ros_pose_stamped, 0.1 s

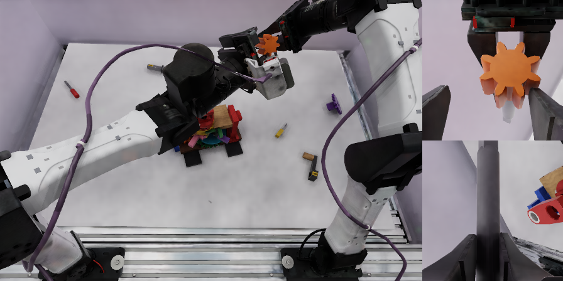R 455 -125 324, 46 61 -65, -43 -49 -76, 16. L 386 -105 370, 64 -76 13, -42 -49 -76, 56. Camera -2 3 704, 46 -3 -89, 0 -100 3
right_pose: {position: {x: 0.4547, y: -0.1249, z: 0.3243}, orientation: {x: -0.854, y: 0.311, z: -0.122, w: 0.399}}
right_gripper: {position: 0.0158}
left_pose: {position: {x: 0.3859, y: -0.1045, z: 0.3696}, orientation: {x: -0.422, y: 0.505, z: -0.753, w: 0.003}}
left_gripper: {position: 0.0558}

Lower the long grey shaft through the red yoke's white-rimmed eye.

right_pose: {position: {x: 0.4487, y: -0.1177, z: 0.3244}, orientation: {x: -0.855, y: 0.307, z: -0.109, w: 0.403}}
right_gripper: {position: 0.0000}
left_pose: {position: {x: 0.3907, y: -0.1099, z: 0.3569}, orientation: {x: -0.428, y: 0.516, z: -0.742, w: -0.001}}
left_gripper: {position: 0.0553}
